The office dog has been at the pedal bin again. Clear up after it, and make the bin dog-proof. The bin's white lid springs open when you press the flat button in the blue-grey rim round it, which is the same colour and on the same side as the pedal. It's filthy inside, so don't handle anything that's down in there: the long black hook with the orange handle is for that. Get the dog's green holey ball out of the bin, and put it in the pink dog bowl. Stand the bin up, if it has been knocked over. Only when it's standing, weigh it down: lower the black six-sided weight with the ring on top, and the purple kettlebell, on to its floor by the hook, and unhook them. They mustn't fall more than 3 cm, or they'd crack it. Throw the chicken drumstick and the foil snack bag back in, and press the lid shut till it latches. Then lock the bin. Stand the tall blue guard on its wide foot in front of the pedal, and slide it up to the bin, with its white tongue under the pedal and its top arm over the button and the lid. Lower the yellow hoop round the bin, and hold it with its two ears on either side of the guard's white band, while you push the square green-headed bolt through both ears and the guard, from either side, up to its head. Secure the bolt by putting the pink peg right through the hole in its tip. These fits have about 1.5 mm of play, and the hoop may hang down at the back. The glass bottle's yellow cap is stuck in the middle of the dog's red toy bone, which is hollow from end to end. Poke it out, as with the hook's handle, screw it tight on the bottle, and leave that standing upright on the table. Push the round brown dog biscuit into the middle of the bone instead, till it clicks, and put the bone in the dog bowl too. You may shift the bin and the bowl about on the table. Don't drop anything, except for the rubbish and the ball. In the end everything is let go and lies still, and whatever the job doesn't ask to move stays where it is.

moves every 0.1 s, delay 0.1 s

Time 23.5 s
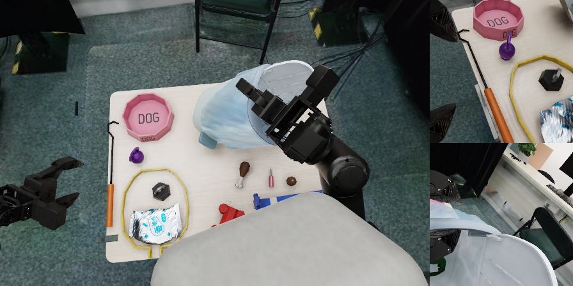C572 R516657342465555576575565487036e576658229 L401704289532585541470550419092e401635187

R463502508499497488500e501491539 L505503496502516512500
R464505508499496486500 L505502496502516512500
R463506508499495487500 L505502495502515512500
R463507509499495488500 L505503495502516512500
R464509508499496488500e487484536 L506503494501516511500
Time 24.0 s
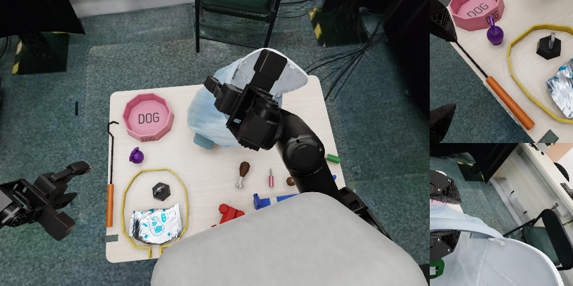C572 R499660346474564573588547490036e570655246 L403706287523591535439542433092e398632188

R477505505499497492500e501486528 L504501496501509507500
R480505505499497492500 L504502497501510507494
R480509507499498491500 L504504495501513510494
R474512506499496491500e488484525 L506504494502516512482
R477512506498496491500e492482526 L508503494502516511485
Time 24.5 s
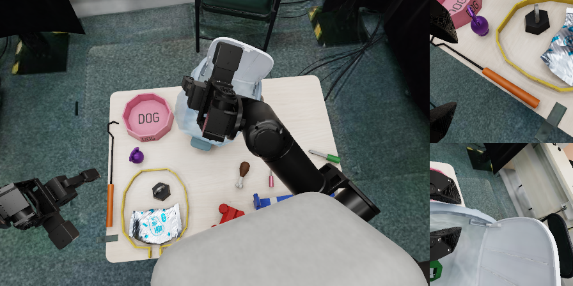C572 R485664348480568570594533495036e563648258 L404707285514593533419530449087e396630188

R482511507499497491500 L509505491501516511475
R483511506499498492500 L508505491502516512482
R483511504499498493500e490484518 L510506490502516512483
R485510505499498493500e493482520 L511506489501516511490
R488508505499498493500 L515510484501517511495
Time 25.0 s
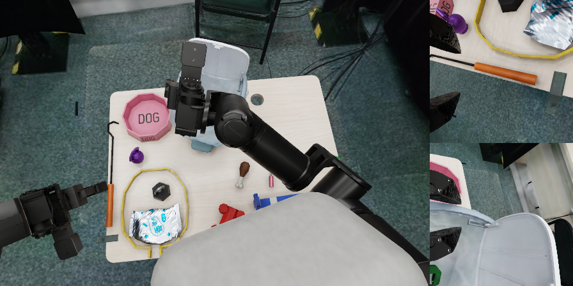C572 R476669350484572568597523498036e558642266 L407710282504594533405514472061e396629187

R489507504499498495500 L519513480501516512500
R492493498 L516509484500510506500
R498479494 L510503493500504501500
R503471488499498499500e512486515
R508471485497496498500e517482518
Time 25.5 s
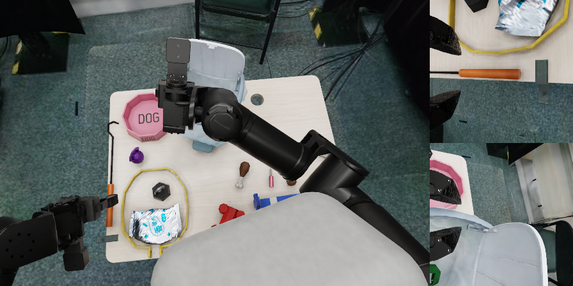C572 R472667349488575565599516501036e556635273 L413713276497594534400500492056e396628183

R519480483493492494513
R524488478489489493513
R519493490494494494511e533459527
R519493493496495494516e524465519
R515496484493492495513
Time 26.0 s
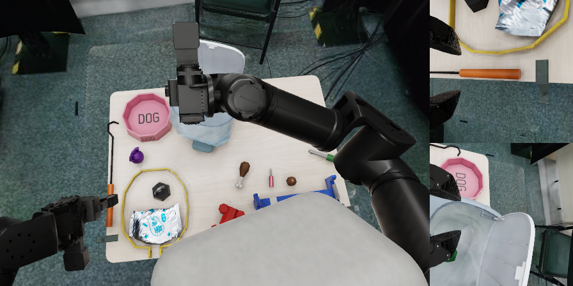C572 R480660340487584553599508511049e569620284 L413713276497594534400500492056e396628183

R517494488494492495509
R510496493497496497500e512478508
R509498495497497497512e511478507
R509498493496496497512
R509497494497496497509
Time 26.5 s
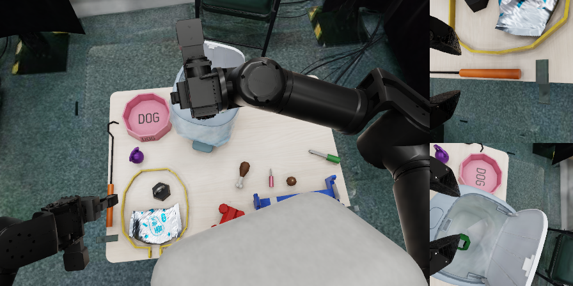C572 R485659334488589544598503519061e575611289 L413713276497594534400500492056e396628183

R508499495497497498500
R507499496498498498500e509478505
R507499497498499499500e510473506
R506497498499498498500
R505499497499498498500
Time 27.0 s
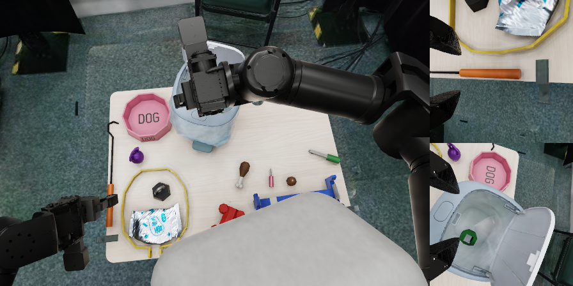C572 R489658331489592538597501524069e578602291 L413713276497594534400500492056e396628183

R504499497498498499500
R504500498e505479503
R503500500e505479503
R503499502
hold
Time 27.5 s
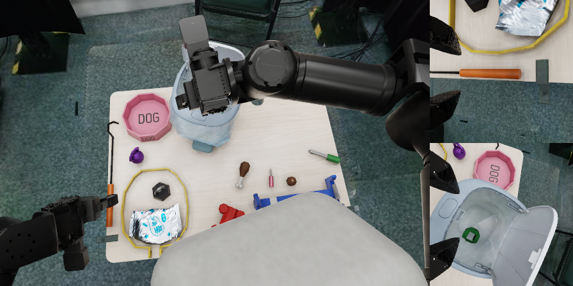C572 R490657330490593536597500526069e580596292 L413713276497594534400500492056e396628183

hold
hold
R506500500504494504500 L499513504
R512499501509490507500 L499526508
R518499501510489508500 L501531508499500499494
R515499497509488508500e543499483 L503529508499500499494
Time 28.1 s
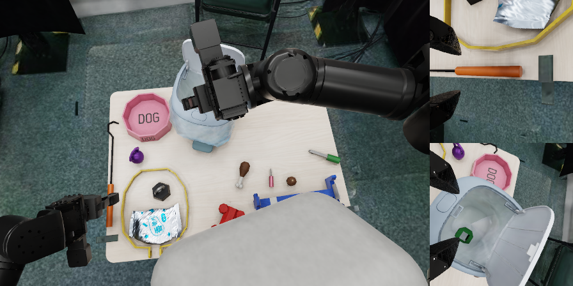C572 R493657331480588542594504535069e589596289 L412720278497594534400499492056e396629185

R517496498510488508500e543498480 L502522507499500499495
R518495496510487508500 L503516504
R518495496510488508500 L502507503500500500460
R518495496510488507500 L503503501500500500460
R518494494510488507500 L503501501500500499460
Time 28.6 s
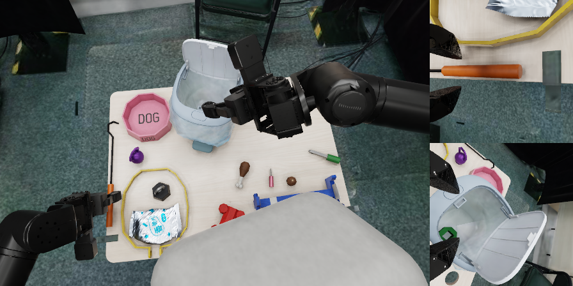C572 R501654331457575550582510556069e610596279 L412728280497594533400499492033e397632189

R520493495510488508500 L502500501500500499476
R521494494509488508500 L501500501500500500483
R522494495509488508500 L501500501500500500483
R520494496508490506500 L502485500500500499483
R519496496507492505500 L503470500
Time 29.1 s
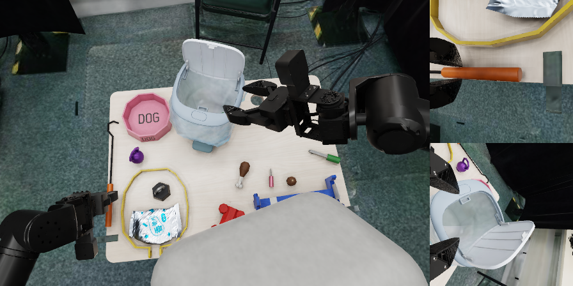C572 R510650329435558549566510575069e627595263 L412727280497594533400500492018e397632189

R516496495506492505500 L500461502500500500490
R512500496503496503500 L499476502
R512499497504496503500 L504477500496499499490
R514495495506493504500 L510472495491497498490
R521497496506493504500 L509462502492497498490
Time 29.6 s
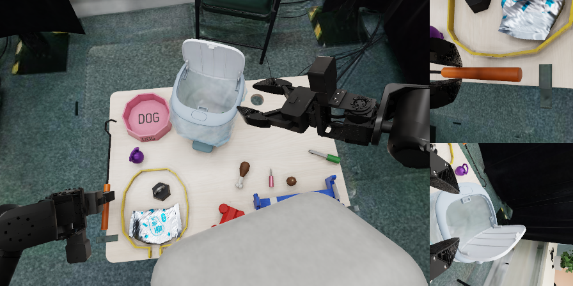C572 R517647328425547546555507583069e634594252 L415713278499596527400501490018e394629191

R514500498503496503500 L504477503496499499490
R518500497503496503500 L506479501495498498490
R522493494505493504500 L513473496492495495490
R531495496506493504500 L512466500492494495490
R518498498503496502500 L506481500495497498490
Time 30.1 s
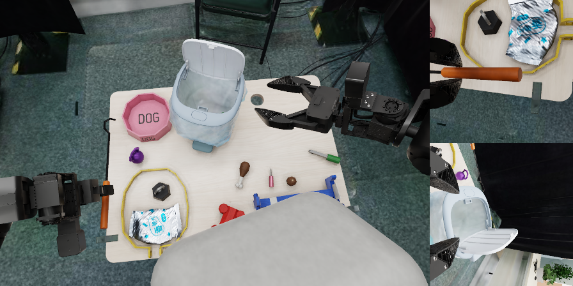C572 R526643326416537540544503590069e639591242 L420698278504599515402507483018e389624199

R522499497502498501500 L507482501497496497490
R527491493503496503500 L513475500495493493490
R537492496503497502500 L513470502495492492490
R522498498 L513469503496492493490
R508501500 L516468504495491493490
